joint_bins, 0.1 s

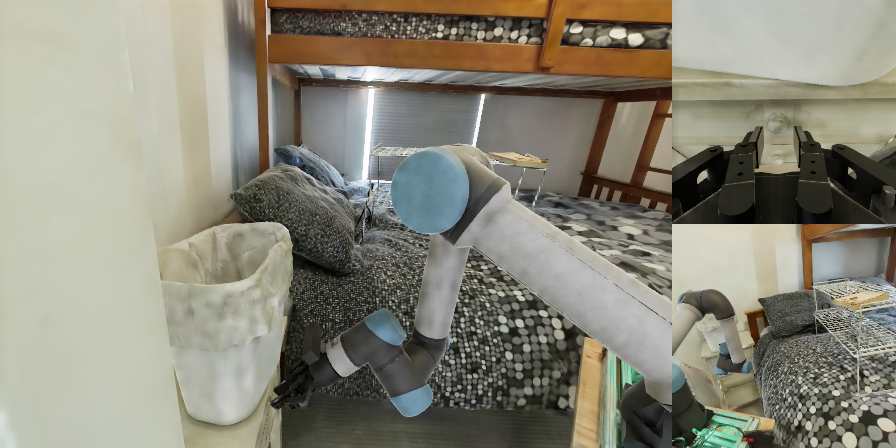R joints -177 -26 113 -220 -63 -26, 609 283 -113, 58 49 -65, 65 -76 0, 28. Camera 182 630 475, 60 -73 -33, -76 -65 3

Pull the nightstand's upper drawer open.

128 128 127 129 128 128 84
